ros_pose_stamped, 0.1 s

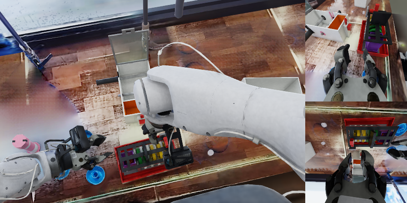R 382 -27 166, -9 -1 -100, -6 100 0, 27. L 399 140 81, 21 -90 -38, -97 -22 0, 37. Camera 188 38 898, 37 -8 -92, -21 -98 0
right_pose: {position: {x: 0.3816, y: -0.0265, z: 0.1657}, orientation: {x: 0.028, y: -0.999, z: 0.002, w: 0.044}}
right_gripper: {position: 0.0271}
left_pose: {position: {x: 0.3986, y: 0.1405, z: 0.0814}, orientation: {x: 0.650, y: -0.517, z: 0.436, w: 0.347}}
left_gripper: {position: 0.0370}

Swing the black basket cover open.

right_pose: {position: {x: 0.3871, y: -0.0283, z: 0.1638}, orientation: {x: -0.003, y: -0.999, z: -0.006, w: 0.040}}
right_gripper: {position: 0.0376}
left_pose: {position: {x: 0.4002, y: 0.1343, z: 0.0813}, orientation: {x: 0.650, y: -0.518, z: 0.436, w: 0.347}}
left_gripper: {position: 0.0376}
